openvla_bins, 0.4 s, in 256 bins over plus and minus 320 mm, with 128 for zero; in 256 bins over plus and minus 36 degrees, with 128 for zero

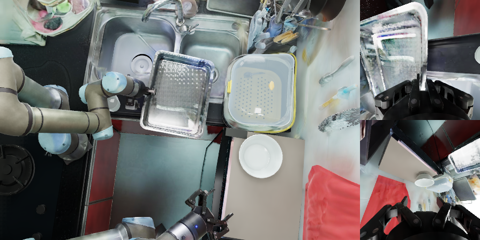R 131 255 1034, 70 -38 61, -57 -80 16, 87. L -133 -121 1471, 35 5 94, -93 -12 35, 14. Camera 1660, 0 -18 -98

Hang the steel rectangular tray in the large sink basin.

128 128 128 128 128 128 255 128 127 120 123 153 123 0
